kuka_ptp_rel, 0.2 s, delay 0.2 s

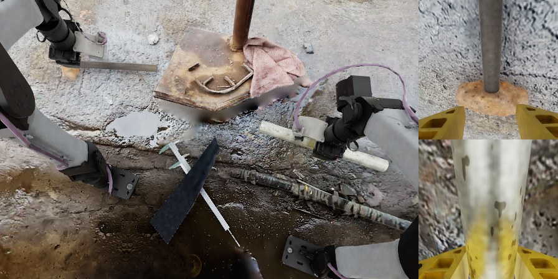R joints 17 100 61 -50 0 -75, 288 -223 46, 2 1 -100, 100 3 2, 34. L joints 32 97 66 -45 -7 104, 288 512 91, 14 23 -96, -93 -30 -21, 42. Camera 15 -5 708, 26 10 -96, 36 -93 -1

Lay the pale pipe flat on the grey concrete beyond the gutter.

R: PTP_REL {A1 0.04, A2 0.36, A3 -0.79, A4 1.48, A5 0.11, A6 0.00}
R: GRIP(0.0)
L: GRIP(43.0)
